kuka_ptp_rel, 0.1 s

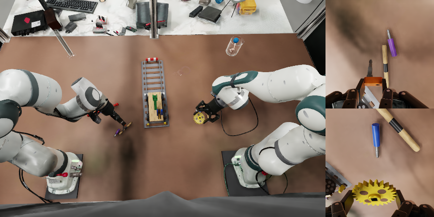R joints 46 -3 -15 -161 70 141 -2, 244 -258 78, -25 56 -79, -56 -75 -35, 75. L joints -29 1 -13 -156 -67 142 -116, 228 207 77, -30 -49 -82, 62 56 -56, 33. Camera -154 -9 1117, 41 -2 -91, -3 -100 2

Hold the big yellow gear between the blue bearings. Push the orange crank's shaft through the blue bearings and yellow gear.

R: PTP_REL {A1 0.42, A2 -0.10, A3 0.28, A4 0.29, A5 1.21, A6 0.16, A7 -4.30}
R: GRIP(35.9)
L: PTP_REL {A1 -0.16, A2 -0.14, A3 -0.20, A4 0.04, A5 -0.17, A6 0.36, A7 3.61}
L: GRIP(0.0)
